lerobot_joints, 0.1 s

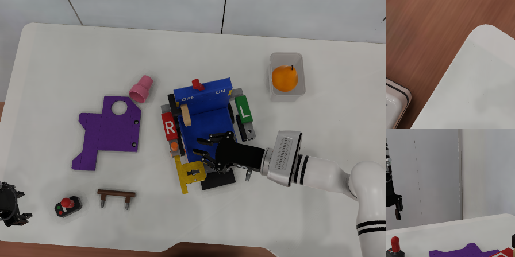R joints 16 120 -85 -65 -91 -71 85, 356 3 159, 27 91 -31, 95 -30 -3, 20. L joints -9 -54 118 99 99 67 43, 232 390 111, 5 -8 -100, 88 47 0, 47. Camera 160 18 920, 30 1 -95, 2 -100 0
{"right_j1.pos": 16.3, "right_j2.pos": 120.3, "right_j3.pos": -85.1, "right_j4.pos": -65.3, "right_j5.pos": -90.7, "right_j6.pos": -70.7, "right_j7.pos": 85.3, "right_grip.pos": 33, "left_j1.pos": -8.5, "left_j2.pos": -54.3, "left_j3.pos": 117.7, "left_j4.pos": 98.7, "left_j5.pos": 98.9, "left_j6.pos": 66.7, "left_j7.pos": 42.5, "left_grip.pos": 77}

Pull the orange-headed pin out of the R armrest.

{"right_j1.pos": 18.7, "right_j2.pos": 122.7, "right_j3.pos": -87.7, "right_j4.pos": -58.9, "right_j5.pos": -86.9, "right_j6.pos": -67.6, "right_j7.pos": 77.8, "right_grip.pos": 32, "left_j1.pos": -8.5, "left_j2.pos": -54.2, "left_j3.pos": 117.6, "left_j4.pos": 98.7, "left_j5.pos": 98.9, "left_j6.pos": 66.7, "left_j7.pos": 42.5, "left_grip.pos": 78}
